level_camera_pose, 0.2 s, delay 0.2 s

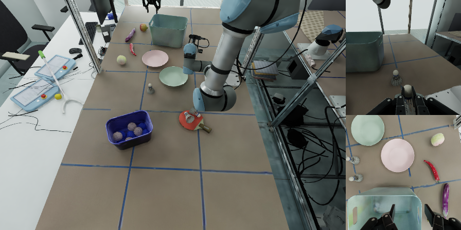R -154 672 1469, 0 100 1, -98 0 22, 70. L 187 835 1220, 24 55 80, 96 0 -29, 18. Camera 988, 1 82 58, 100 -1 0
R462668617500600501402500522070 L547709555524555580596500471018

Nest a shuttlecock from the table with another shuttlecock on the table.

L545712561524555580596500471000
